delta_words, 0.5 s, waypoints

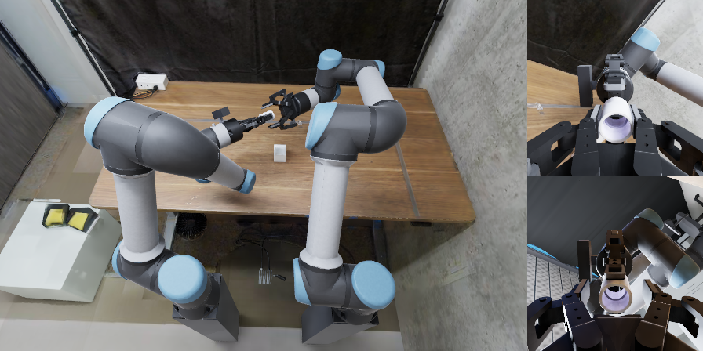R 17 736 723, -83 -9 -55, 34 70 -62, 60. L 4 733 714, 83 9 55, 45 -71 -55, 31. Camera 1016, 0 84 55, 100 0 0

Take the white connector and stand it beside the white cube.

R right 31 down 4 away 21 tipaway 0 open 1 L left 5 down 13 away 3 tipnear 2 cw 1 tipleft 5 close 31
